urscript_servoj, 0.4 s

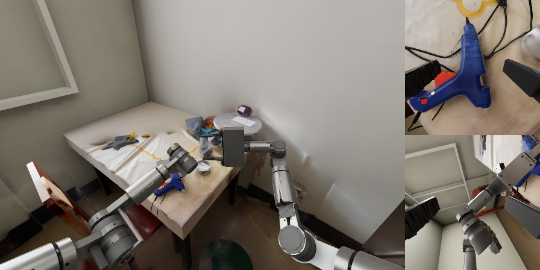R joints 146 -103 -53 -62 37 91 25, 673 -12 293, 19 97 -13, -23 -9 -97, 96. L joints 27 108 -63 -36 13 89 -58, 747 145 63, 45 12 -88, 25 -97 0, 96. Torso joints 0. Base. Camera 53 0 733, 85 0 -52, 0 -100 0
servoj([2.5398, -1.7921, -0.9208, -1.0739, 0.6412, 1.5802, 0.4434]) # right
rq_move(0) # right
servoj([0.4787, 1.8783, -1.1033, -0.6234, 0.2262, 1.5565, -1.0153]) # left
rq_move(0) # left
set_torso([0.000])
set_base([0.000, 0.000, 0.0000])

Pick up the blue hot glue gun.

rq_move(2) # right
servoj([0.4765, 1.8764, -1.1004, -0.6133, 0.2214, 1.5503, -1.0184]) # left
rq_move(8) # left
set_base([0.000, 0.000, 0.0005])
